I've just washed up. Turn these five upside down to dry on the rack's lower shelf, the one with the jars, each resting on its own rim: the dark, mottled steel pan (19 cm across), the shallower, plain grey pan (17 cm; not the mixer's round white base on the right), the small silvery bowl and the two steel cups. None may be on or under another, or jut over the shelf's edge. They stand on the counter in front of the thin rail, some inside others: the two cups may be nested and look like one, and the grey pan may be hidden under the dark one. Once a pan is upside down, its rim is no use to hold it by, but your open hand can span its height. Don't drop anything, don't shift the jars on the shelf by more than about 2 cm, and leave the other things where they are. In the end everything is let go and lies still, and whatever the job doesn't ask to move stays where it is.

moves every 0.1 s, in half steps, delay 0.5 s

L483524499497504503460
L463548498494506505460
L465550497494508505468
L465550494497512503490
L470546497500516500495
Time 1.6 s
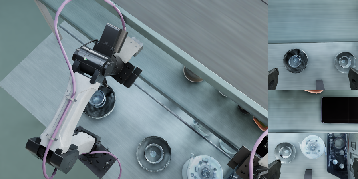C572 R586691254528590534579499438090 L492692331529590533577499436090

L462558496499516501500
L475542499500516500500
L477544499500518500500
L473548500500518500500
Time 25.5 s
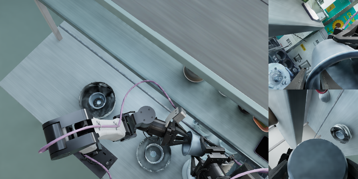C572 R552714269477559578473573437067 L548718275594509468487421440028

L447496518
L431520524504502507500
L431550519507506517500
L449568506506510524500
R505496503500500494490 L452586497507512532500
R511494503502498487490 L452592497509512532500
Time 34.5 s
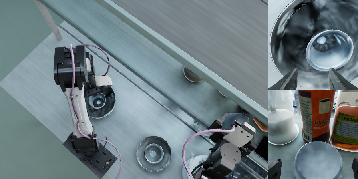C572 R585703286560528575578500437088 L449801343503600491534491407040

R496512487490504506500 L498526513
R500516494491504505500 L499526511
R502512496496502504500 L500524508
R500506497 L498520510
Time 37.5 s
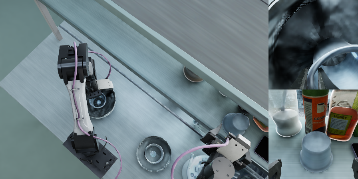C572 R577698277560532574578500437088 L449814344503600492534491406012

R481524488499496538500 L518404481498498494490
R480524486501496540500 L541422450491498487490
R478522487502496538500 L558436430486496481490
R475524490502496538500 L574446426486496475490
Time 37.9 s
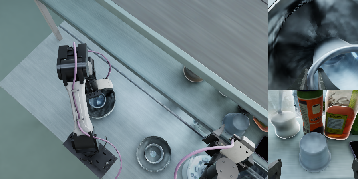C572 R578697275559534573576506435088 L449809344503600493535492407012

R474524489501496537500 L580450434492494473490
R475522487501496537500 L583454437493492471490
R478518490500496530500 L565462453494492476490
R478518490500496530500 L566462460494492476490
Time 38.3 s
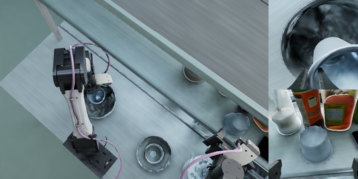C572 R578698273554542573573519434088 L451796343504600495536494407012

R476518492500496533500 L571460456496492474490
R477518489499498535500 L581456444496492471490
R478518493500498530500 L568462456496494474490
R475518493500496530500 L566462463499492474490
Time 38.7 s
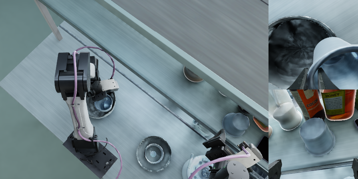C572 R576699271548549573569531434088 L461791333514598490536486408012

R474520491501496531500 L570460464497492473490
R474516489501498534500 L579454451496492471490
R476514492501498528500 L567460461499494474490
R474514491500496530500 L567458464497492473490
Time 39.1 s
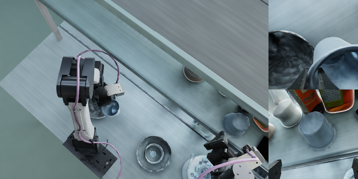C572 R575700270543553573563540434088 L470787325524596488537479409012

R474516491501498531500 L569456463496490471490
R472514490501498534500 L581452455496492469490
R474512491501496528500 L567458464497494473490
R474512491501496531500 L567454464497492470490
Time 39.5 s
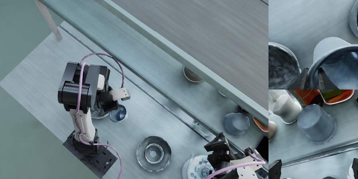C572 R573701269537558573557548433088 L479784318533593486537474411012

R472514490502498533500 L570450464496492469490
R469514490502498536500 L578444455495492464490
R471512491501496531500 L566450466495494470490
R469510493501496531500 L564448467493492468490
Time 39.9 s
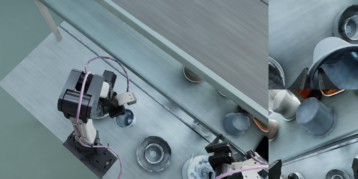C572 R572701267531561573550555433088 L488779311542590485536469412012

R469510493502496533500 L567444464493494466490
R468510491502498536500 L575436455492496461490
R469510493501498531500 L563444465492496467490
R469510493501496531500 L561438470491496465490
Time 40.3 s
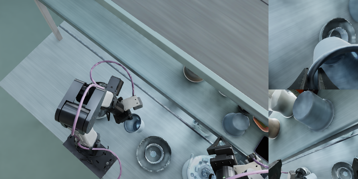C572 R571702266525563573542561433088 L497774305551585485534464413012

R468510491502496533500 L563434465489496464490
R468508488502498536500 L569424454488500460490
R466508492503498530500 L557434465489500464490
R465506494504496531500 L557430468489500464490
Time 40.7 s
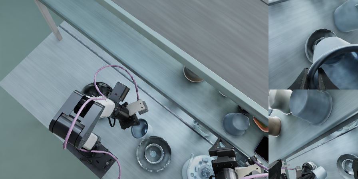C572 R569702265518565574533566433088 L505769298560578483531457415012

R465506491504498534500 L559426467488500462490
R467506490504498537500 L565414456487504458490
R466504492504498531500 L554424468489504464490
R465504494504496531500 L554420473489502464490
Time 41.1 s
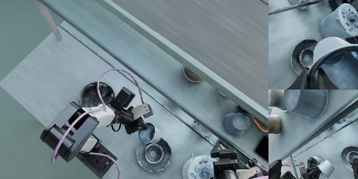C572 R567703263511567574524570433088 L512762292569569480527450418012

R464504492504496534500 L557414474488502462490
R465504491504498537500 L563404465488504460490
R466502492504498531500 L551414476492504464490
R465502494505498533500 L553408482494502463490
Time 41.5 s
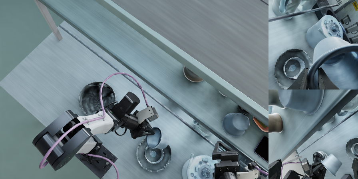C572 R566703262505567574514573433088 L519755286577559476520441422012

R462500494505498536500 L558404484492500461490
R464500492505500539500 L566392478492502458490
R465500494505498533500 L556404490496500463490
R465498494505498533500 L559402501496496463490
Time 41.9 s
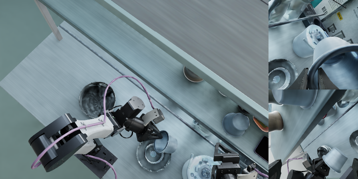C572 R564704261498566575504575434088 L526747281583548471513433427012

R465498494505498533500 L561402505496494463490
R466498495505498533500 L561402502496494463490
R466496495505498530500 L554404503499494463490
R468496497506498527500 L546410507501494465490
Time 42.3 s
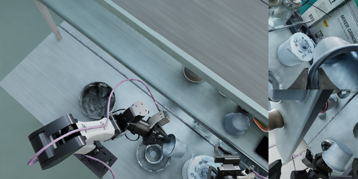C572 R562704260491565575493575434088 L533738276587536466504426433012

R470494497507498526500 L541418507503494468490
R470496497506498524500 L535424506502496469490
R472496498506498524500 L531428505503496470490
R472496498504498523500 L528430504504496472490
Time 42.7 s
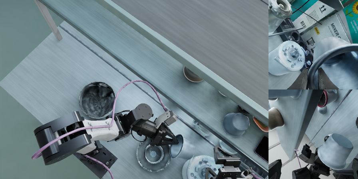C572 R560705259487564576486575435088 L539733275590528466501422437012

R473496497504500523500 L528430504504498472490
R473496497504500523500 L528430504504498472490
R476496497506500522500 L525434504504498472490
R476496497506498519500 L518438502506498473490
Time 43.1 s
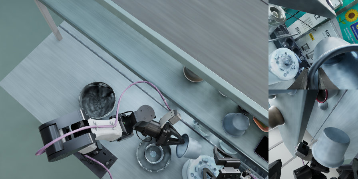C572 R559705259483562577481574436088 L543728275592522467498420441012

R477498499505498517500 L515442502507498475490
R477498499503496516500 L512444505508498476490
R477498499505496514500 L512448505510498478490
R480500499504496513500 L512450505511498479490
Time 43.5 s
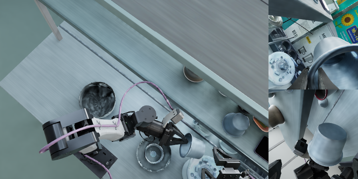C572 R558704258481561577477573436088 L546726275593518467496418443012

R486500499504498507500 L512450505511498479490
R492502500 L510454505510498481490
R496504498 L505462503509500484490
R499504499 L501474501506500489490
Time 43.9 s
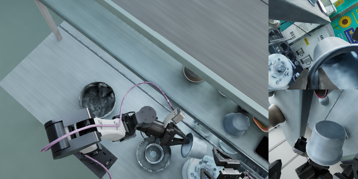C572 R557704258479560577474573437088 L547724274593516467494417444012

R499504499 L500484500505500493490
L499492499
hold
L499504499
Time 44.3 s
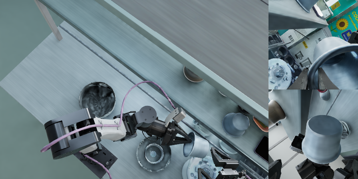C572 R555703258476557578472573438088 L548721275594512468491419442012

L500506500
L500506500
L500506500
L500506500
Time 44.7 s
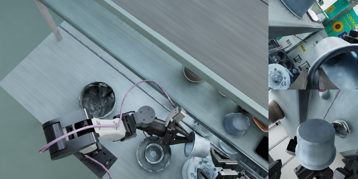C572 R555704258475557578471573438088 L548718275594509468487421440012

L500506500
L500506500
L500506500
R504514510497502497500 L500506500
R505528517496504496500 L500506500
R501534528496504496500 L500504500
R502532533496506496500 L500504500
R509522532499506496500
R514516528499508496500
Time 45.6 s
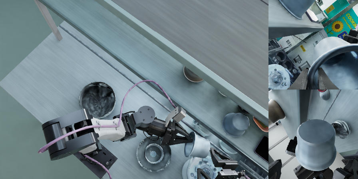C572 R555704258476557578471573438088 L548718275594508468487421440011

R514512525499508496500
R510512523499506496500
R507512520499504496500
R510506515499504496500
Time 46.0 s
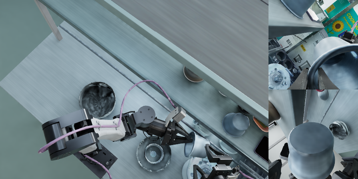C572 R553709262475558578472572437088 L548718275594509468487421440011

R509508513499504496500
R508508515
R505512514
R505508512
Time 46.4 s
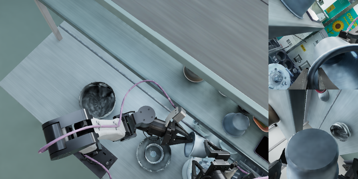C572 R553711265476558578471572437088 L548718275594509468487421440011

R509504508
R508500506
R507500505
R505502503
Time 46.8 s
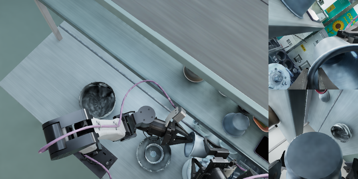C572 R553712267477558578471572437088 L548718275594509468487421440011

R505502503
R505500503
R504500502
hold
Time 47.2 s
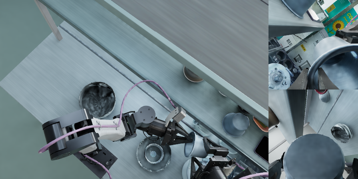C572 R553713267477558578471572438088 L548718275594509468487421440011

hold
hold
hold
R500500500500500500464
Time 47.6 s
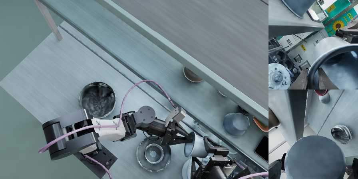C572 R554713268478559578471573437088 L548718275594509468487421440011

R500500500500500500464
R500500500500500500481
R500500500500500500486
R500500500500500500486
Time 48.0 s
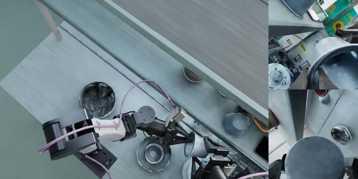C572 R554713268479559578472573437088 L548718275594509468487421440011

R500500500500500500486
hold
hold
hold
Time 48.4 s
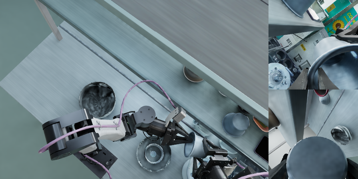C572 R554713268479559578472573438068 L548718275594509468487421440011

hold
L500500500500500500529
L500498500500500500529
L500498500500500500523
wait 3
L483498505
L468498509
L450498515
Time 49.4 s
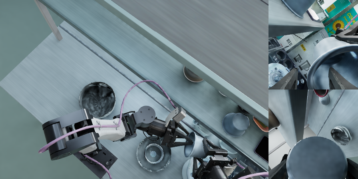C572 R554713268479559578472573437068 L548718275594509468487421440039

L435508518501502504500
R502494506500498492490 L438516518506504513500
R508490512501496483490 L449518518513506518500
R511478522502494469490 L457518514517506522500
R519466531504496456490 L465518515518506524500
R525450537506496444490 L462514512518506524500
R530440540508498437490 L460514512517504525500
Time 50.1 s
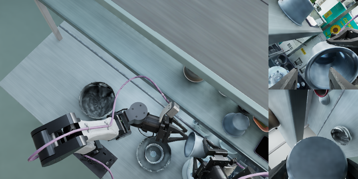C572 R554713268479559578472573437068 L543714279596506472486423438039

R534438542509500435490 L453514510517504528500
R539438543510502433490 L451512509517504528500
R543442545510502433490 L447510507515502526500
R547444549511502431490 L443512505515502526500
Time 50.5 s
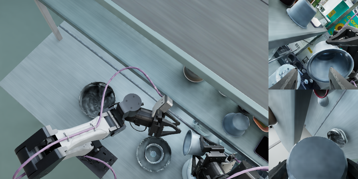C572 R552713270481563576483574435068 L537711284596513474491429430039

R548448554511502431490 L442512504514502525500
R548450557510502430490 L442506504516504524500
R548450557510502430490 L441502499514504522500
R548444557510504430490 L439500495514506522500
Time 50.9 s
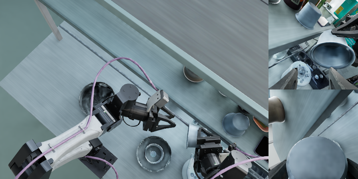C572 R553707276494565576506576436068 L532707289595523480498438421039

R546442555511504428490 L438496491513506521500
R544438555513504430490 L437494486513506521500
R541436552513506430490 L437492484513506521500
R538436552513508430490 L437490481512506519500
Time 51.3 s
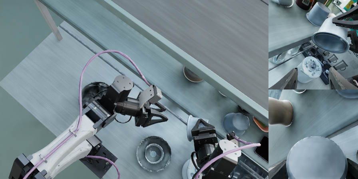C572 R555704283508564576530571437068 L524705294593534487507448415039

R537436553513508430490 L440492481512506519500
R537438553513510430490 L440494481512504519500
R538446555508510431490 L446496481509504519500
R538454555507510432490 L450496483507504517500
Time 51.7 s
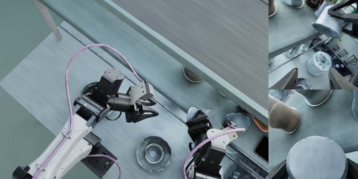C572 R557702290523560577552559438068 L516701298590543495514460410039

R538472557500510433490 L456498480506504516500
R536484559498510435490 L460500479502504514500
R532500551496510445490 L473506479498504510500
R532506539498510456490 L483510478493506507500
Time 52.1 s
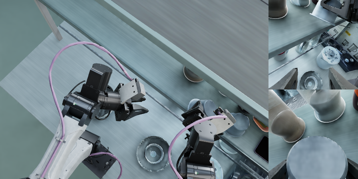C572 R558699299539549578571538440068 L507696299586550504519473406039

R528504526501510465490 L493512477491506505500
R524498521504508472490 L497510481490504504500
R518496514507508481490 L497506484490502501500
R515496508509508486490 L498506486490502501500
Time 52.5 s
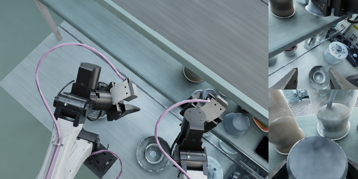C572 R560701307550542576578516440068 L501693300583554509522482404039

R514498504509508489490 L499504487492502500500
R513500502509508492490 L500502492494502500500
R513502502507506493490 L500500494
R511502503509506495490 L502498496
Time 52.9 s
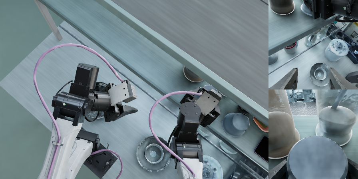C572 R562706311556538574579501439068 L500694299582556508521483404039

R510498502507506496490
R510496502507506496490 L503496500
R511496501504506496490 L503496500
R510496499504506496490
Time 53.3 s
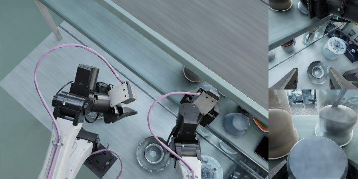C572 R563708312557536574579499439068 L500695297582558506521480404039

R510496499504506496490
R510496499504506496490
R510496499504506496490
R507496499503506497490
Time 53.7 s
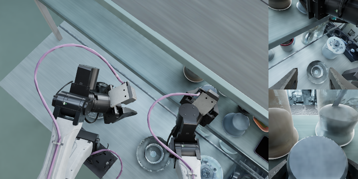C572 R563709312558534574579499439068 L499695297581558505521479404039

R506494500
R503494500
R501496501
R499496501
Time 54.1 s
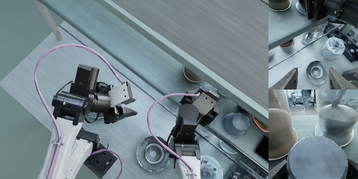C572 R563709312559533574579499438068 L500695297582557505520479404039

R499496501
hold
hold
hold
